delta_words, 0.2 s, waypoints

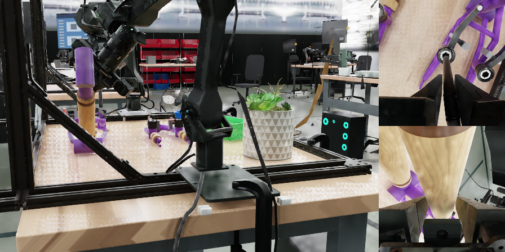R -267 83 1036, -66 73 20, -71 -69 15, 34. L -285 82 1283, 8 94 -33, -79 -14 -60, 11. Camera 269, 0 17 98, 100 0 0

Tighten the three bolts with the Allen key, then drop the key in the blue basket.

R right 0 tipaway 0 close 34 L right 1 down 5 near 2 cw 3 tipright 1 close 11
